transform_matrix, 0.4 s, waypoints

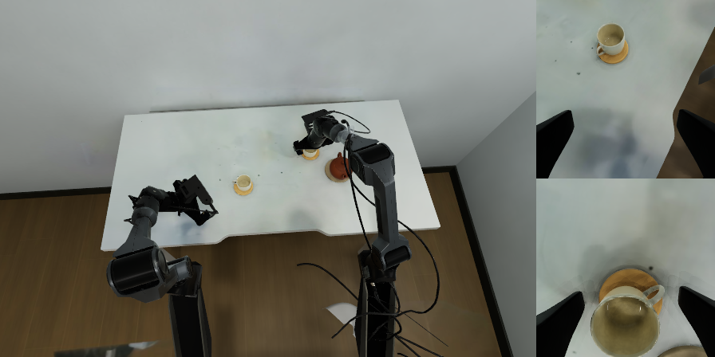R 475 -157 27, 24 8 -97, 30 -95 0, 99. L 223 235 136, 31 -49 -82, -86 -52 -2, 100. Camera -186 48 1072, 45 -3 -89, -7 -100 -1
right matrix: 0.924 0.302 0.237 0.475 0.291 -0.953 0.078 -0.157 0.249 -0.003 -0.968 0.027; gripper: 0.099
left matrix: 0.413 -0.857 0.309 0.223 -0.706 -0.515 -0.486 0.235 0.576 -0.018 -0.818 0.136; gripper: 0.100

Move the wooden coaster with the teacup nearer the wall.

right matrix: 0.929 0.300 0.215 0.467 0.292 -0.954 0.070 -0.159 0.227 -0.002 -0.974 0.006; gripper: 0.100
left matrix: 0.413 -0.856 0.311 0.223 -0.705 -0.516 -0.486 0.235 0.576 -0.019 -0.817 0.136
